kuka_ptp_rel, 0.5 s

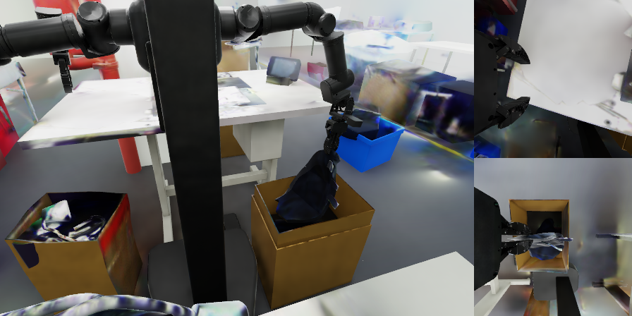R joints 15 -96 72 -75 90 -4 -30, -32 -653 -144, -10 16 -98, 2 99 15, 9. L joints 39 81 43 -130 -18 45 -100, 324 460 153, -2 10 -100, -98 -21 0, 87. Camera -929 67 465, 82 -24 -52, -28 -96 0

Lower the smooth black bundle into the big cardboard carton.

R: PTP_REL {A1 -2.59, A2 9.94, A3 -3.60, A4 9.81, A5 4.40, A6 -5.20, A7 25.43}
R: GRIP(0.0)
L: GRIP(84.9)
